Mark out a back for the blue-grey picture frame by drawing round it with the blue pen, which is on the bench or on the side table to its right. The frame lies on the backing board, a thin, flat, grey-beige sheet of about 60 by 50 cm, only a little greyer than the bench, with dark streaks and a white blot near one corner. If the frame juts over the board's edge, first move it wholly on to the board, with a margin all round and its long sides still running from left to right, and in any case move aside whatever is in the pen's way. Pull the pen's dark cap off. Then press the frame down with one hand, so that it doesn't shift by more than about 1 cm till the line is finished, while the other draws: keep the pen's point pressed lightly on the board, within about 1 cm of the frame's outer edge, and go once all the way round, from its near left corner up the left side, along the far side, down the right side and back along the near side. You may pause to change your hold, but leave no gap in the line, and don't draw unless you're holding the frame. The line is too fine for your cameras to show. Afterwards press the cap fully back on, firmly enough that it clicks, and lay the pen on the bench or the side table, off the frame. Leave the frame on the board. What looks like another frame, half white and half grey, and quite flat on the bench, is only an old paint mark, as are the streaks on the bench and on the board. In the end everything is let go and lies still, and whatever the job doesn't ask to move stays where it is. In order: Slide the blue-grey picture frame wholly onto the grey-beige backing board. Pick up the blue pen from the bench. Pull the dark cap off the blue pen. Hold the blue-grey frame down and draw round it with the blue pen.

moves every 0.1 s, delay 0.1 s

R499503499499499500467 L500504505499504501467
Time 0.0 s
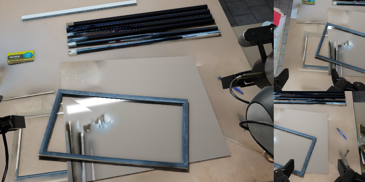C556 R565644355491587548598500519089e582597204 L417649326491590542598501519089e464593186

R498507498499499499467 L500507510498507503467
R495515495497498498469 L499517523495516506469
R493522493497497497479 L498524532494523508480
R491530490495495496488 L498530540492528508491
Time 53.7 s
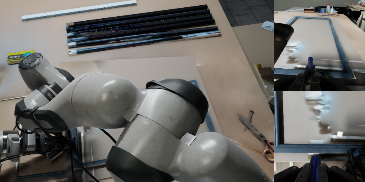C556 R433734373507600500518498402009e508611303 L442736355590540519521500402009e368628255

L500506501
L500506501
L500506501
L500506501
L500506501
L500506501
L500506501
R500501500 L500506501
R499504500 L500506501
R499505500 L500506501
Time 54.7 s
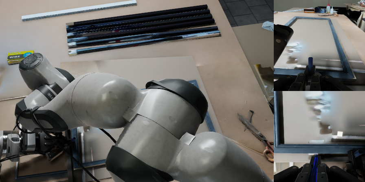C556 R433734374507600499517498402009e508611303 L442736355590540519521500402009e368628255

R499505500 L500506501
R500504501 L500506501
R500505500 L500506501
R499504503 L500506501
R499504506 L500506501
R498503511 L500506501
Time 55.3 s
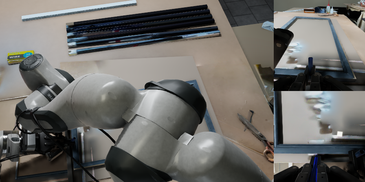C556 R433735374507600499517498402009e507612304 L442736355590540519521500402009e368628255

R498503514 L500506501
R498502514 L500506501
R498500513 L500506501
R498502513 L500506501
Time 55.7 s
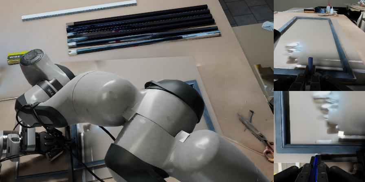C556 R432735379507600499517498402009e507615306 L442736355590540519521500402009e368628255

R498502513501500501491 L500506501
R498502513 L500506501
R498503513 L500506501
R498504512 L500506501
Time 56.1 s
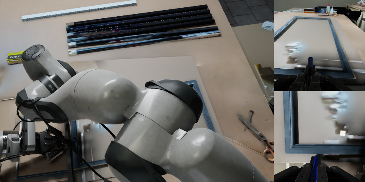C556 R431735383506600500517499402009e507618308 L442736355590540519521500402009e368628255

R498506511 L500506501
R498505511 L500506501
R498505512 L500506501
R499502513501500501491e501507506 L500506501
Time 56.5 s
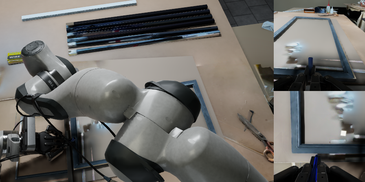C556 R431735386506600499517498402009e507622310 L442736355590540519521500402009e368628255

R498502516501500502491 L500506501
R500504512500500503491 L500506501
R499505510 L500506501
R498506510501496502491 L500506501
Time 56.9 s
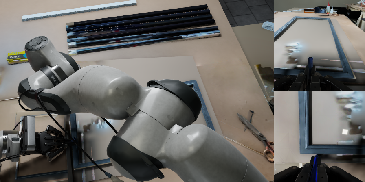C556 R430735392503600499517499402009e508624313 L442736355590540519521500402009e368628255

R498504510501491502491 L500506501
R499501510500490502491 L500506501
R499500511500490501491 L500506501
R499500510500490500491 L500506501
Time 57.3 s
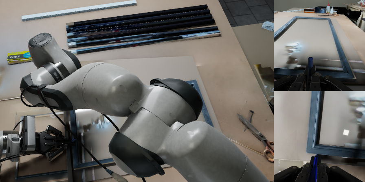C556 R430735395500600499529499404009e509626314 L442736355590540519521500402009e368628255

R498501508501490500491 L500506501
R499501508501490500491 L500506501
R499502508500490500491 L500506501
R500503506500494500491 L500506501
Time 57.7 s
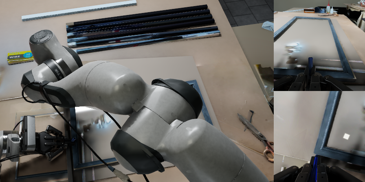C556 R429735398500600499545499411009e509629317 L442736355590540519521500402009e368628255

R500504506501495500491 L500506501
R500505506501492499491 L500506501
R500504506501494499491 L500506501
R501503505501475500491 L500506501
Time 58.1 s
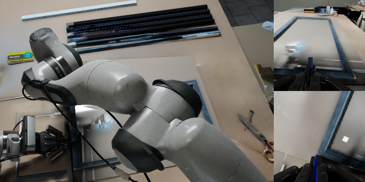C556 R429735400500600499552499415009e510631318 L442736355590540519521500402009e368628255

R502502503501454500491 L500506501
R502501501500448500491 L500506501
R503501501500448500491 L500506501
R502501500500448500491 L500506501
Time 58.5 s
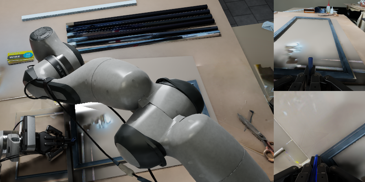C556 R429735401500600500593500463009e511632320 L442736355590540519521500402009e368628255

R502501499500448500491 L500506501
R501501499500470500491 L500506501
R501501499500493500491 L500506501
L500506501
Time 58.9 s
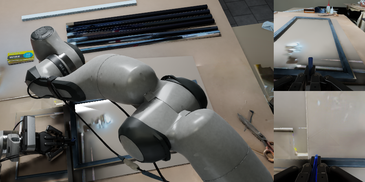C556 R430735401500600499598500518009e513632322 L442736355590540519521500402009e368628255

L500506501
L500506501
L500506501
L500506501
L500506501
L500506501
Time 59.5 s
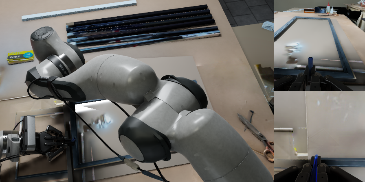C556 R430735400500600500598500517009e514631322 L442736355590540519521500402009e368628255

L500506501
L500506501
L500506501
R503500501500500501491 L500506501
R507500502499500502491 L500506501
R513500503499500505491 L500506501
R517499505498500506491 L500506501
R518498504499500506491 L500506501
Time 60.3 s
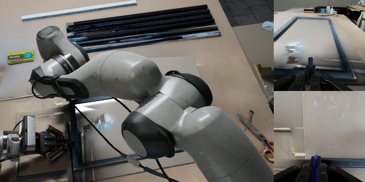C556 R433735401496600499598504517009e516627323 L442736355590540519521500402009e368628255

R515499503498500504491 L500506501
R513500503499500503491 L500506501
R514500503499499503491 L500506501
R515502504 L500506501
